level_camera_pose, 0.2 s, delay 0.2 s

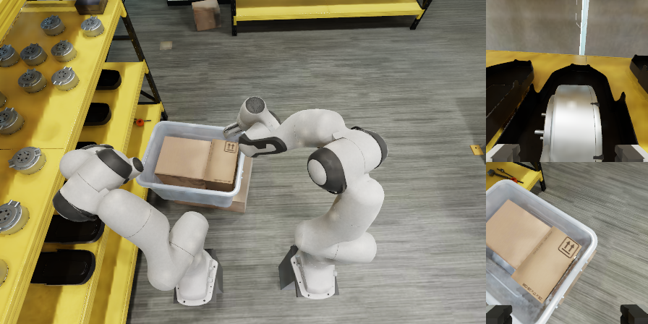R -6 1020 734, -16 94 30, 88 0 47, 76. L -691 1180 522, -84 52 -15, -17 0 99, 67. Camera 1261, -1 87 49, 100 1 0
R498755433484594530588500547076 L327795381416552485483500599067

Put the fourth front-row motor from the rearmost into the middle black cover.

R498755433484594530588500547078 L344787382415551486484500599067
